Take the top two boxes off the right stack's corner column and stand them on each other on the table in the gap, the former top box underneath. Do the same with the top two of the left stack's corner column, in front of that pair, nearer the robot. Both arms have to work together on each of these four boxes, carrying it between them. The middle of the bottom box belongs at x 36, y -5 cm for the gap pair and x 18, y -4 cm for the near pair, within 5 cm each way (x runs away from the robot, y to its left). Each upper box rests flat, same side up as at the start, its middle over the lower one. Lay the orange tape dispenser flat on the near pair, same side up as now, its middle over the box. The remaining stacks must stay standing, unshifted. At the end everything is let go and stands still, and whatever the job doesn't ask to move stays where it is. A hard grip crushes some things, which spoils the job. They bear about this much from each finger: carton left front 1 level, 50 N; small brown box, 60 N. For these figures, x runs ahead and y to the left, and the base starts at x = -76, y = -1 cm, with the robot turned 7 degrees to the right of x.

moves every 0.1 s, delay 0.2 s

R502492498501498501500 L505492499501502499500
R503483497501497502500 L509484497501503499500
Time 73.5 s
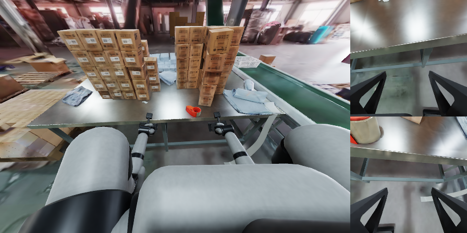C545 R582653383510567573598481503089e574598266 L444653382486568572598519500090e454598265

R506465492502493503490 L522464496503507497490
R511453487503491505490 L531455491503510496490
R515445485504490504486 L535447490504512495486
R514446483504490504492 L534446490504512495493
R510446483504489505488 L535446489504512495488e492500492
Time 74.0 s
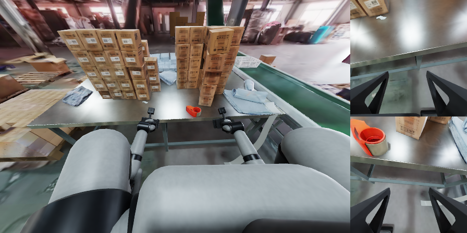C545 R586631379497562578598486515073e584596258 L457630380501563577598513487074e451598261

R511446483503489505492 L537447489504512495493e494499497
R510445484503488505488 L537446490504512495488
R509444485504488505492 L536444491505512495492
R508445484504488505488 L536440493506512495488
R507446484503488505492 L537439493506512495493
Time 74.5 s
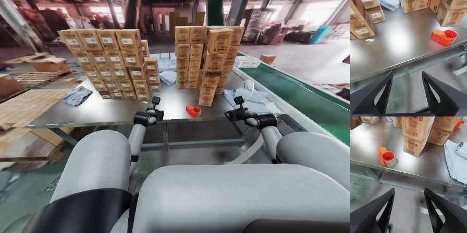C545 R593601372477554581594492532054e596591251 L475602375523556579595506468054e448597262

R508445484503488505488 L537440493505512495488
R508443485504489505492 L537438493505512495492e497486527
R508441485504489505487 L538436493506512495488e498484531
R507440486505488505492 L536436494507511496493
R509438487505488505488 L536437493506512495488
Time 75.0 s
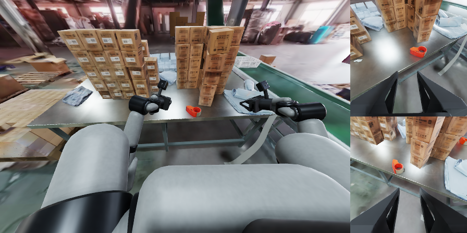C545 R598573364458546578587497549034e604582249 L493574371544548576586502449035e448591273

R511440487504489505493e519474507 L538436492506512494492
R510438487505489505488e519472508 L538435492506512494488
R511437486505489505492 L537435493506512495493
R511438486505488505488 L537436493506512495489e515469536
R511437485505488504492 L538438493505512495493e515466534
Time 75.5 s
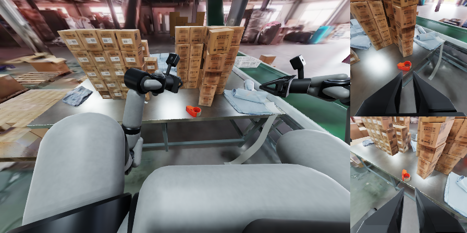C545 R605545357440536572577500564015e612571253 L511543367563536569574500432015e454581289

R510439486506489504492 L533442495505510495492
R509441487506490504500 L532444494505510495500
R505456490504492503494 L523460495503507496494
R503469492503495502500 L515474497502505498500
R499484495502497501500 L507490500e495489505
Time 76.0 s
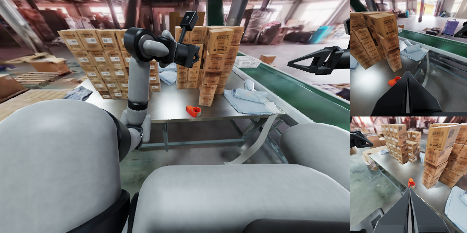C545 R610521352429528564567500574000e617560257 L526518363576526560562501421000e460569301

R499492497 L502498501e492495501
R498495498 L497501503
R498495498 L498502503
R498495498 L499502503
R499496499 L499501502
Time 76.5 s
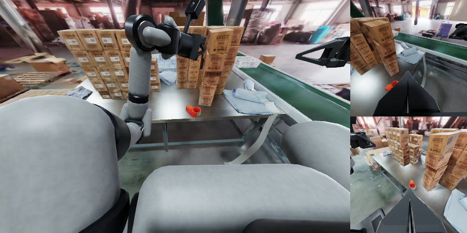C545 R610519352428527563566500575000e617557258 L528516363577526558560501420000e461565303

R500498499 L499501502
hold
hold
hold
hold
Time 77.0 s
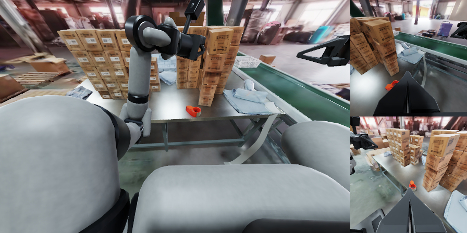C545 R610518351427527563565500576000e617556258 L527517363577526558560500420000e460565304

B505501500
B510502500
B514503500
B518504500
B519505500
B519505500
B519505500
B519504500
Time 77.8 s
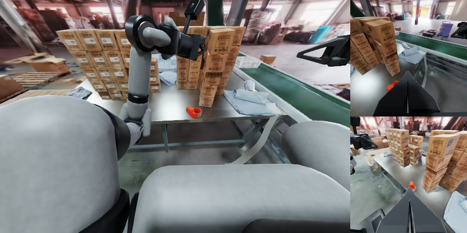C545 R608522351427527563565500576000e616561257 L525521363577526558560500420000e458569303

B519504500
B519504500
B519505500
B519505500
B519505500
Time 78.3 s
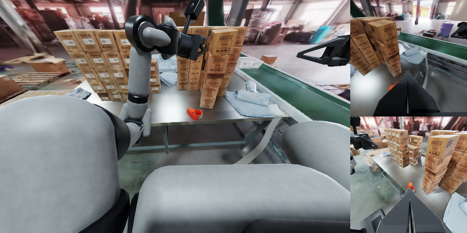C545 R612522359427527563565500576000e620561265 L529521370577526559561500421000e463569310

B519504500
B519504500
B519504500
B520505500
B520505500
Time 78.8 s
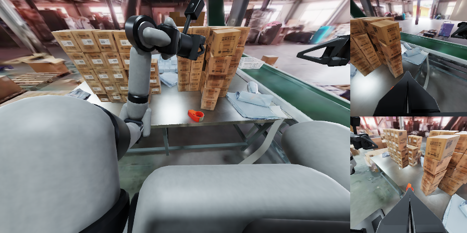C545 R609524352427527562565500576000e618562259 L527522364577526559561500421000e460571303

B520505499
B519505500
B519504500
B519504500
B519504500
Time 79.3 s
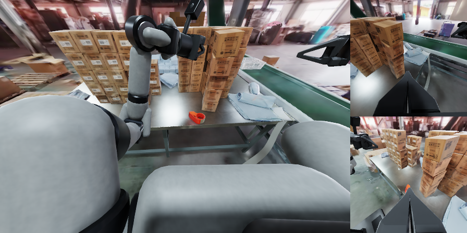C545 R607525355426527562564500577000e617563262 L525523366576526560561500421000e459572305

B519505500
B519505500
B519505499
B519505500
B519504500
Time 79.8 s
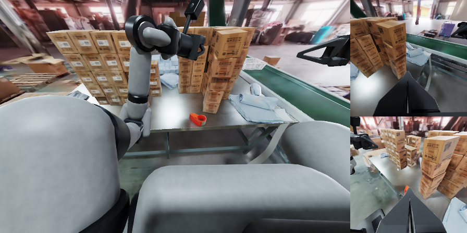C545 R612524350427527563565500576000e620563256 L530523362577526558560500420000e462571301

B519504500
B519504500
B520505500
B520505500
B520505499
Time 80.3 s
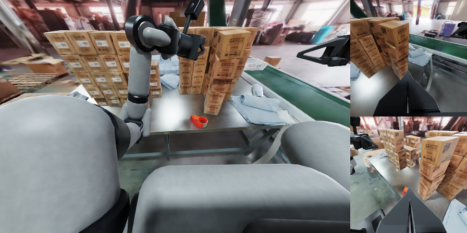C545 R611523352427527563565500576000e620561259 L529521364577526559561500420000e462570303

B519505500
B519504500
B519504500
B519504500
B519505500
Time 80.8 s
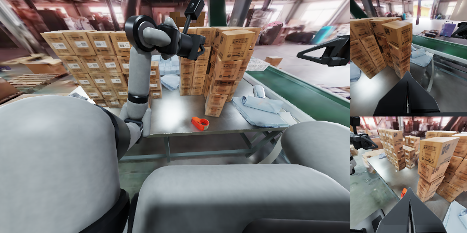C544 R608523356427527563565500576000e617561263 L526521368577526559561500421000e459570307

B519505500
B519505499
B519504499
B519504500
B519504500
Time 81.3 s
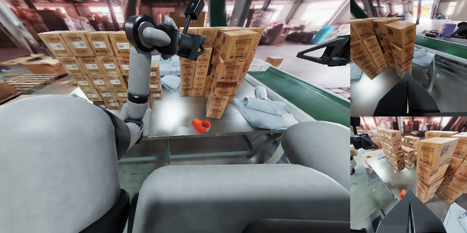C544 R611523354427527562565500576000e620562261 L529522366577526559561500421000e462570305

B519505500
B519505500
B519505500
B519505500
B520504500
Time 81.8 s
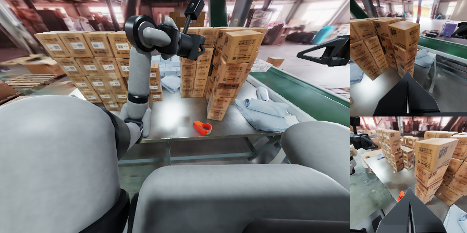C545 R610524356427527563565500576000e619562262 L528522367577526559561500421000e461571307

B520504500
B520504500
B519505499
B519505500
B519505500
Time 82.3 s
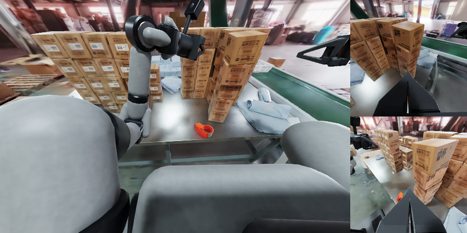C544 R611524355427527562565500576000e619563262 L528523366577526559561500421000e462572305

B519505500
B519504500
B519504500
B519504500
B519505500
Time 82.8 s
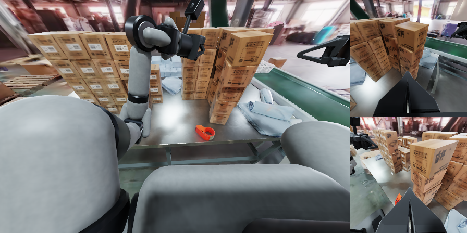C545 R610525355426527562565500576000e619563261 L528523366576526559561500421000e462572305

B519505499
B519505499
B519505500
B519504500
B519504500
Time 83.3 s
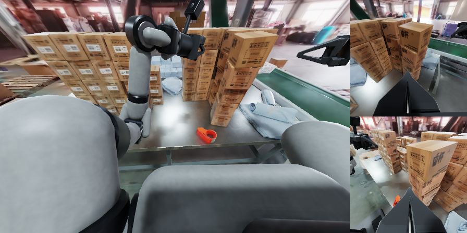C544 R607521352426527562565500576000e616560259 L524520363576526559561500421000e458568302

B520504500
B520505500
B520505500
B519505500
B519505500
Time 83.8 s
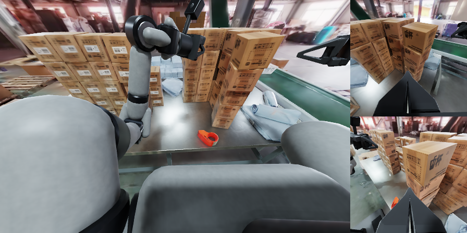C545 R612524354427527562565500576000e621562260 L530522365577526559561500421000e463571304

B519504499
B519504500
B519504500
B519504499
B519505500
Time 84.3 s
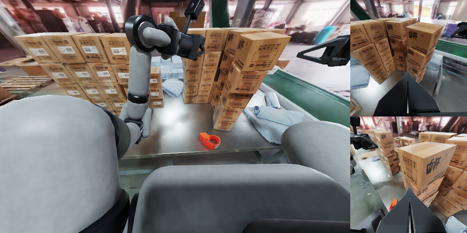C545 R610523353427527563565500576000e618561259 L528521365577526558560500420000e461570304

B519505500
B519505500
B519505500
B519504500
B519504500
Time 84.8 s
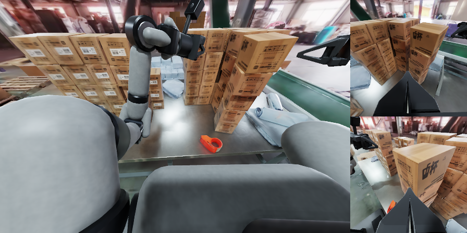C545 R610522351427527563566500576000e618561258 L528521363577526558560500420000e461570303

B519504500
B519505499
B520505499
B520505500
B520505500
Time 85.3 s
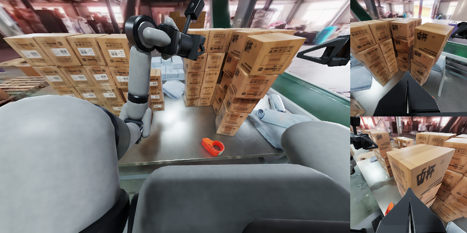C544 R614521356428527564566500575000e621559262 L532519369578526558559500420000e464568309

B519504500
B519504500
B519504500
B519505500
B519505500
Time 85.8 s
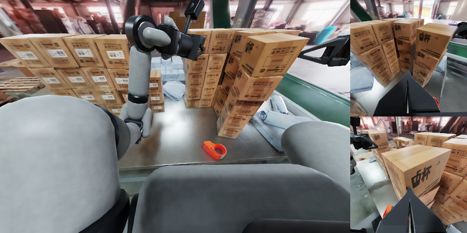C545 R609526357427527563565500576000e618564263 L527524368577526559561500421000e460573307

B519505500
B514504500
B510502500
B505501500
hold
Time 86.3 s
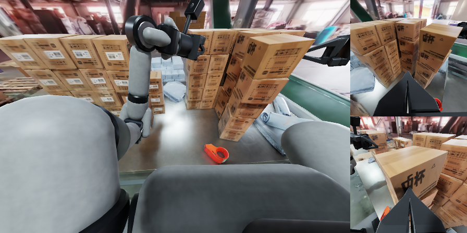C545 R610523355426527562564500576000e620561261 L528521366576526559561500421000e462570305

hold
hold
R501500502499502501500 L509500500499502498500
R502500504499505502500 L518501501498505496500
R504498507499510503500 L533503502496510494500
R503497509499512504500 L543503501495514492500e499492503
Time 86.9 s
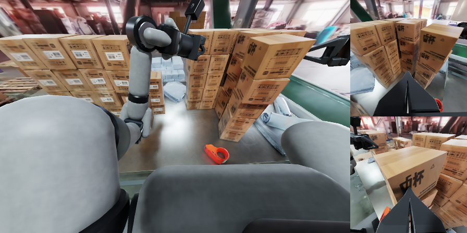C545 R612523356429526565568502573000e619562262 L533522367579524556558497419000e463569305

R504496509499513505500 L546502501495514491500e500491504
R504496509499512505500 L544501500496514492500
R503497509499510504500 L541503501496512493500
R502497508499509503500 L540502501496510494500
R502499508499508503500 L538499500497509494500
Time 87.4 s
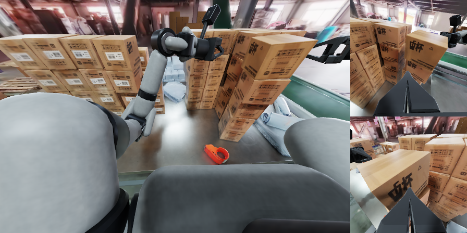C545 R614521359441523577580507559000e618564265 L552524368592517536539484409000e465567306

R502498508499507503500 L537498499498508495500
R501499508499507503500 L536499500498507495500
R501498507499507502500 L536499499498508495500
R499499506500505502500e499500503 L532499499499507496500
R497500506500504502500e500499502 L527499499499505497500
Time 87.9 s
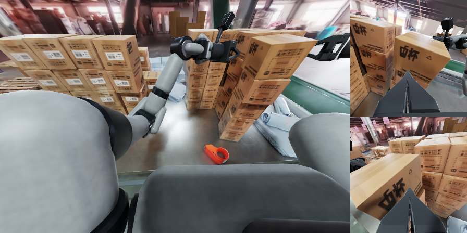C545 R616521363450522584587512548000e616565269 L570525369597510523525476406000e473564308

R494501504 L521498497500503498500
R491502503 L517498496
R486501501 L513497496
R486501501 L512498496
R489499501 L510495494
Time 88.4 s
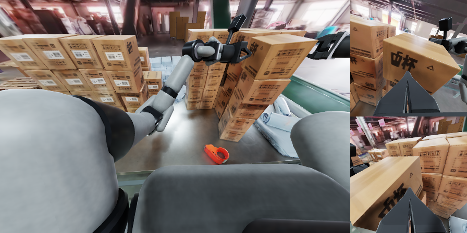C545 R612520364453521586588513545000e615565270 L579525369598507518519474405000e478562309

R488497500 L508492493
R488490499e504490501 L507483491
R489485499e507485500 L506475491
R490484499499497499500 L508471490
R492486500 L509473488501503499500
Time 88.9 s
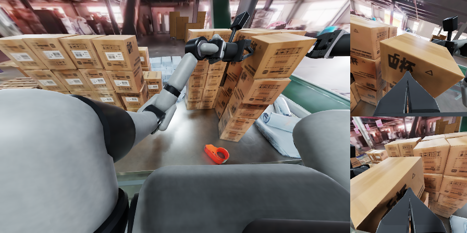C545 R611518364455522587589515543000e614565272 L580522370597509522523475406000e480560310

R491492500 L508483488500503499500
R491497500500497500500 L508489488501504498500
R492501500499497501500 L508494488500504498500
R491501500499497501500 L508494488500504499500
R491500500499497500500 L508495489500504499500
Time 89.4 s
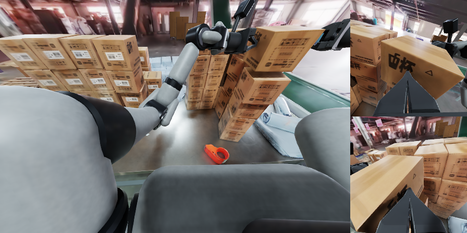C545 R611514365456521587590513542000e616561273 L580517370597508522524475406000e482556311

R491499499500497500500 L508494489500504499500
R491500499500497500500 L507494489500504499500
R491499499500497500500 L507494489501504499500
R492499499500497500500 L507494489501503499500
R491499499500497500500 L507495489500503499500
R491500499500497501500 L507496490500503499500
R491500499500496501500 L507496490500503499500
R491499499500496500500 L507496490500504499500
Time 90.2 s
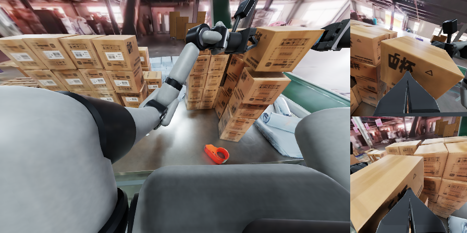C545 R611514365456522587590513542000e616561273 L580517370597508522524475406000e482556311

R491500499500496500500 L507496490500504499500
R491500499500496501500 L507496490500504499500
R491501499500496501500 L506495489501503499500
R491501499500496501500 L506495489501503499500
R481500503500496501500 L498497495500501500500
R473501507500497501500 L489497499500499500500
R451500516500497500500 L468497509501494501500
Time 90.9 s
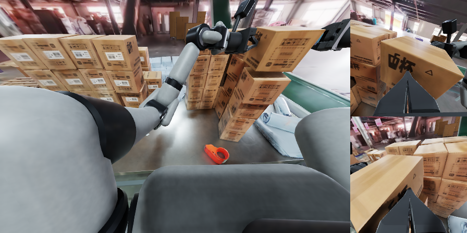C545 R611514365457522587590514541000e614561275 L580517370597508523524475406000e481557311

R435499522500496500500e476507537 L453498517501491502500
R424497526501495500500e468507543 L443499523501488503500
R424496525501495501500 L443500523500488504500
R425495525501496501500 L445499521501488503500
R425496526502497501500 L445498521501489503500
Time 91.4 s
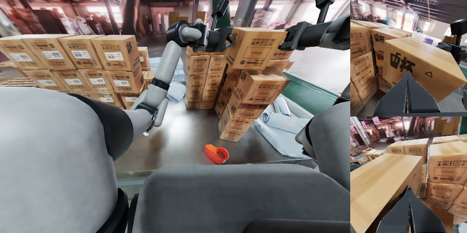C545 R586516377458524587591514540000e602564289 L554517382590514541544476413000e472559310

R425496526502497501500e455501532 L446499521501489503500
R425497526501496501500e457498527 L446498521501489504500
R426496526501496501500 L448496520502489504500
R426496527501497501500 L448495521502489504500
R430500525501497502500 L452499520502490503500
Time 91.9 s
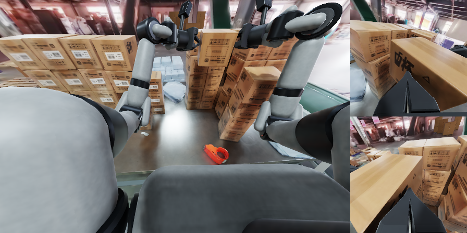C545 R550517392459524588591512539000e579566305 L519519397573520565568480429000e459559308

R433504523500497502500e457498513 L456504519501491503500
R442514520e461505507 L465514516501494503500
R444520516500496502500 L468522515501494502500
R453534511500496502500 L478535510500496501500
R460544509499496501500 L485544508499498501500
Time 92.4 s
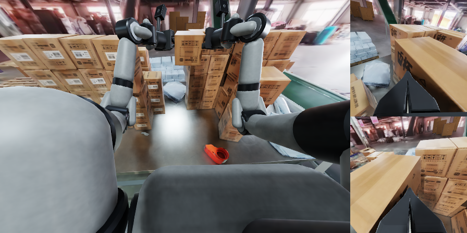C545 R528521403461523589592512538000e565567308 L496523406559522578581486443000e450559305

R471554504499496501500e487534484 L496556503
R477558501500496501500e488538479 L502561500500502500500
R481564497500495503500 L507567497
R482569495499495502500 L509571496
R485569494500495501500 L511572494500503499500
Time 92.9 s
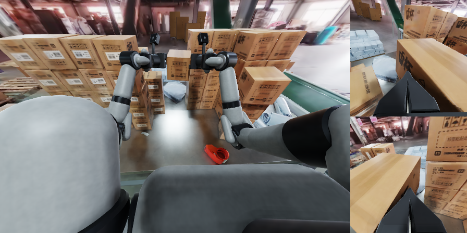C545 R520553407462524589592512536000e562582300 L488553411554523581584487447000e446572296

R485568494500495501500e499531470 L511572495500503499500
R484571495500494501500e495528471 L511575495499503499500
R483572495499495502500 L511575495498503499500
R482571494499495502500 L509574495498503500500
R484569494499495502500 L511572496499504499500
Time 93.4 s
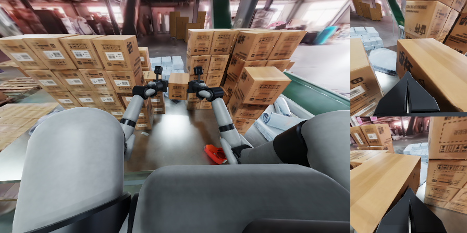C545 R520588407461524589592511537000e564595287 L488588411554523581584487447000e447585287

R485568495500495502500 L512571496500503499500
R484569495500496501500 L513570496
R485568495500496501500 L513570496499503499500
R484566495500496501500 L513567497499503498500
R484555496500496502500 L513555498e531502512
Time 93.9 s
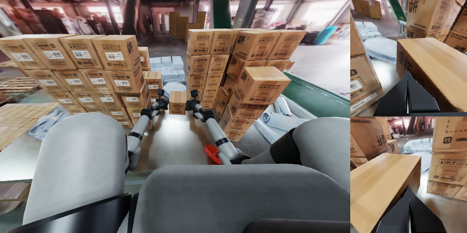C545 R520623406460525588592511538000e562599282 L488624410555524580584487447000e454590286

R485542498500497502500 L515543499
R486525500501497502500 L515523502502502499500
R486513502502497501500 L516513502502503499500
R487504503503497501500 L514506503502503499500
R488505501501497501500 L513505502501503499500
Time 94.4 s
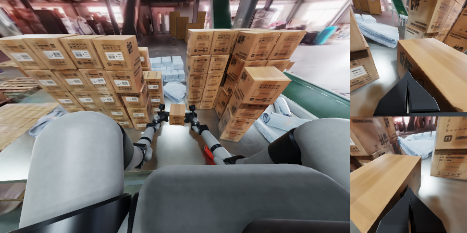C545 R520642405459525588591513538000e558599283 L487643409554524581584486447000e464589292

R496506499500497500500 L508504501
R502506498500497500500 L503502500
R509504498 L496502499
R514504497 L490501500
R512503498 L491501501
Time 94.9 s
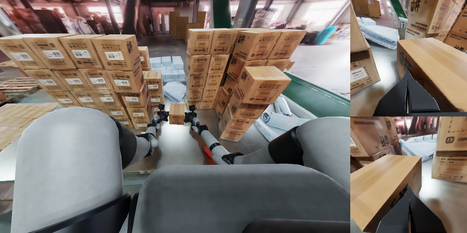C544 R518642404457522587590513541000e555599282 L484644408557522579582486445000e466585296

R506506497 L494502501
R503507497
R503506498
R502505498 L498501500
R502505498 L497501500
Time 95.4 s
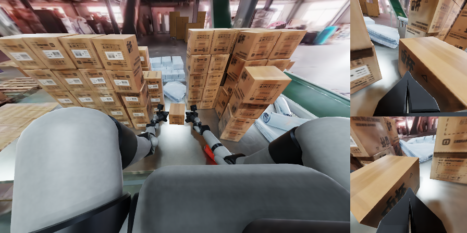C544 R519641404456522587590513542000e556599281 L483644408557522579582485445000e467585296

R502504498 L497502500
R502503499 L499502500
R502502500
hold
hold
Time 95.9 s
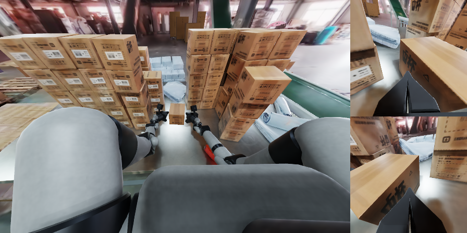C544 R519642403457523587590513542000e556599281 L482644408557523579582486444000e467584296

hold
hold
R500492500 L498492500
R500492500 L500492500
R500483500e507505494 L500483500e492535468
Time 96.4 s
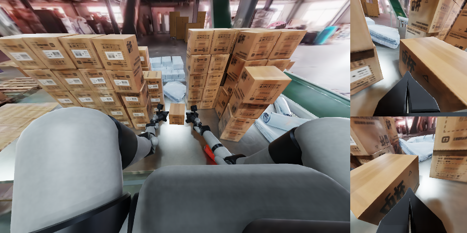C544 R520642403457523587590513541000e558600280 L482643408557522579582486444000e467588293

R501461500e515511488 L499463499e488551453
R501444500 L500447494e486546453
R501437499 L498446488e487529465
R501436499 L501444490
R500434499 L502447493
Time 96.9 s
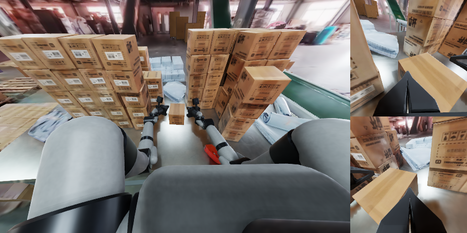C544 R521621404457523587590513541000e562600278 L484623409558522578581486443000e464596284

R499432500 L503448493
R499428502 L504452492
R500428502 L506453492
R502427503 L507451493
R500425502 L507447494
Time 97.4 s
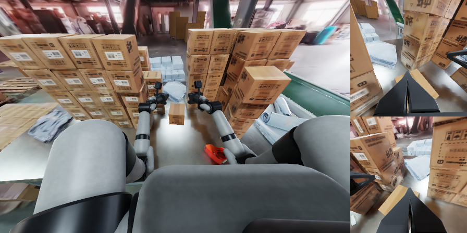C544 R521590403456525586590513542000e565596283 L486596405558522578581485444000e462598281

R497424502 L507443495
R499423502 L508443495
R498424501 L508445494
R498424500e479469531 L508445494
R504432495e483471525 L513449493
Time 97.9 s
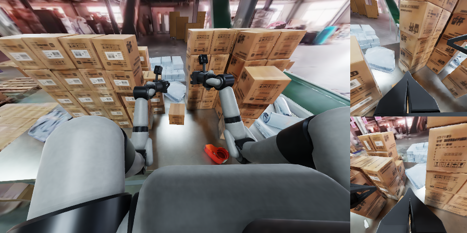C544 R522557403457525587590513541000e562586294 L489571401558524578582486444000e461593286

R509438491 L514454492501501499500
R521453485 L521465490501503499500
R527462480 L525472488501503499500
R537476473 L532484485501504499500
R547487470501501500500 L535490484500505499500
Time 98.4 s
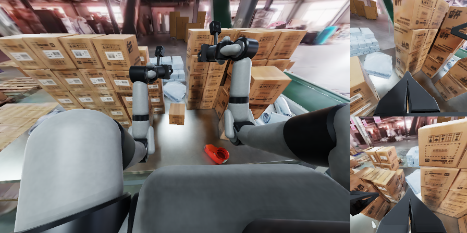C544 R530530398457524587590514540000e561576302 L497551397560523577580486442000e464587293

R553494467 L538496483500506499500e508503500
R554502466 L538499483500506498500
R557503465 L537500482500505498500
R556502465500501499500 L537502483499505498500
R559503466499503498500 L538501483500505499500
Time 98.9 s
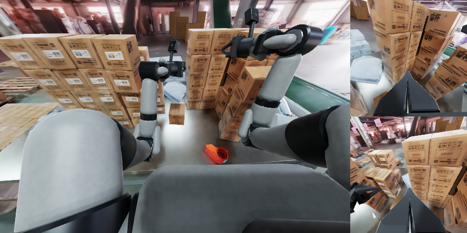C544 R557525382456521587590515541000e575576297 L515547389567521571574485434000e469587293

R558503466499503498500 L537501483500505499500
R559504466499503498500 L536501482500505498500
R556504466 L535502483499505498500
R557505467 L536501484499505499500e509501499
R557503467e542489440 L536501485500504499500e509500499
